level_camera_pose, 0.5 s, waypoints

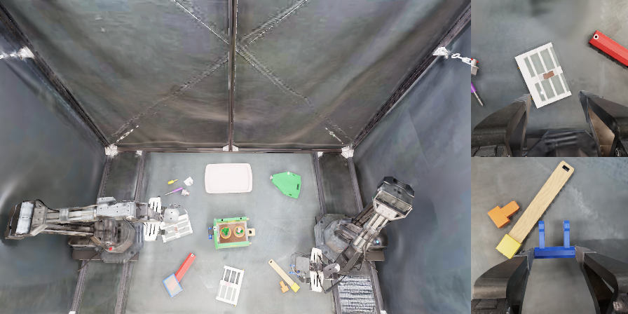R 290 1196 77, -46 89 3, 16 5 99, 44. L -238 1077 232, 35 94 0, 0 0 -100, 55. Camera 1243, 2 90 44, 100 -3 0
R572799269454589503516505599044 L440769308535594500500500400055

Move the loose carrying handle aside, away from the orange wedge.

R576803276453588507515500599000
